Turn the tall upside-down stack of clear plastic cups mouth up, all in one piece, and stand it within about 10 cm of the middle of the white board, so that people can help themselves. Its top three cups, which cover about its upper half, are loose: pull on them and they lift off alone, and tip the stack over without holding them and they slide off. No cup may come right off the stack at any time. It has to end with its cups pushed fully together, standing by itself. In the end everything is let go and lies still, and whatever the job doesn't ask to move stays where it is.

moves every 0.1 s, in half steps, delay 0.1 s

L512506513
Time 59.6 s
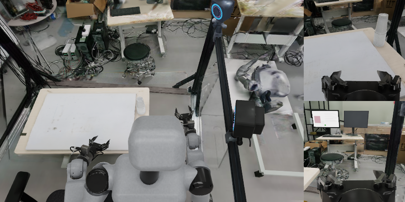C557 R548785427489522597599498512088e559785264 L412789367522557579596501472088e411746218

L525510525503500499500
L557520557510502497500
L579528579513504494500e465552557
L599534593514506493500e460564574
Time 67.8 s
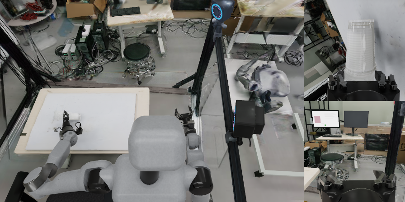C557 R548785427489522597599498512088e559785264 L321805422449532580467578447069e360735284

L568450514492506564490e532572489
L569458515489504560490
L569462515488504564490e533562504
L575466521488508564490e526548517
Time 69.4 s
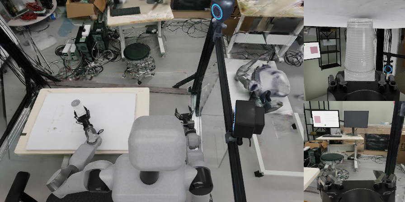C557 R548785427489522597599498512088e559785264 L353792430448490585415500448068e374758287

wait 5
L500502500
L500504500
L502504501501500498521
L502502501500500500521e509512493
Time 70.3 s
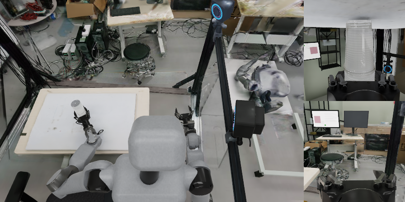C557 R548785427489522597599498512088e559785264 L352793429448490585415499448069e374759286

L502500501500500500517e509510493
L499504497500500500505
L500504500
hold
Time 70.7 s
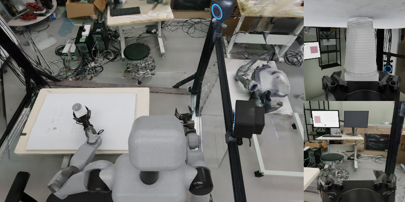C557 R548785427489522597599498512088e559785264 L353793429448490585415500448088e375760286

hold
L507498488
L515498474
L537492444
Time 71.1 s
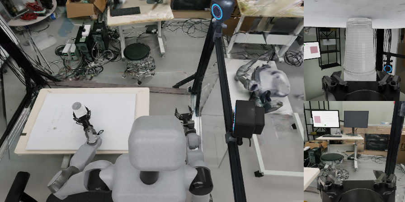C557 R548785427489522597599498512088e559785264 L353793428448490585415499448088e375759284

L551480421e503492428
L561468410e504486413
L557458406
L546458432
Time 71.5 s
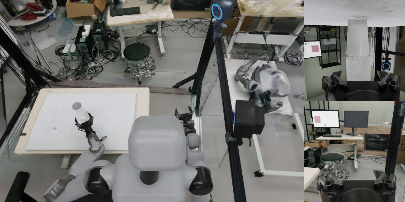C557 R548785427489522597599498512088e559785264 L362788413448490585415499447088e374757273

L534468458
L516484481e506498474
L507494492e509506482
hold
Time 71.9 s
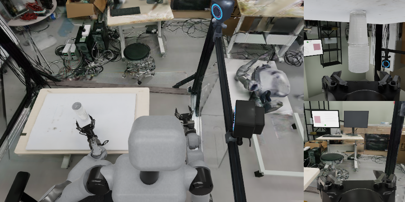C557 R548785427489522597599498512088e559785264 L368783405448490585415499448088e373753266

hold
hold
hold
hold
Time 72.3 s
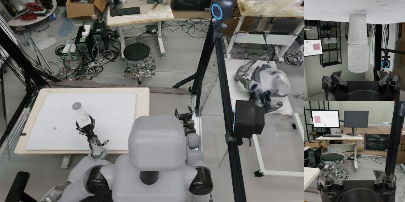C557 R548785427489522597599498512088e559785264 L368783405448490585415500448088e374753265

hold
hold
hold
hold
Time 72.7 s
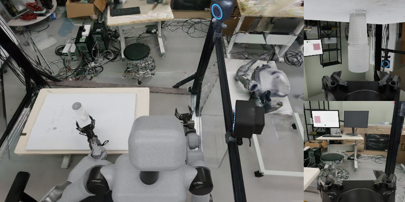C557 R548785427489522597599498512088e559785264 L368783405448490585415500448088e374753265

hold
hold
hold
hold
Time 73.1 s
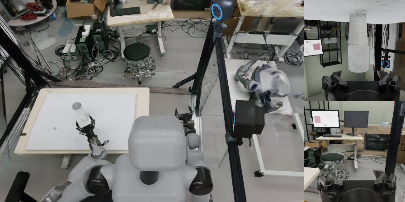C557 R548785427489522597599498512088e559785264 L368783405448490585415500448088e374753265

done
